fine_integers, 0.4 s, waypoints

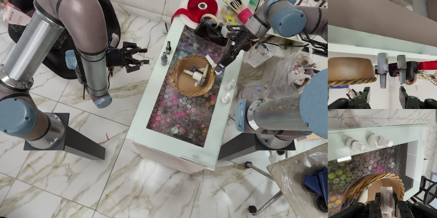R 231 -232 143, -38 53 -76, -74 32 59, 21. L 318 62 86, 18 -97 -18, 98 17 3, 51. Camera -206 -8 897, 33 -1 -95, 0 -100 1
23065,-23205,14270,14448,-24969,-10682,2138,31801,6195,8611,12138,14044,-9723,5136

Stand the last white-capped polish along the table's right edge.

25314,-31410,10643,20524,-23532,-16690,1,31806,6189,8626,12137,14048,-9717,5101
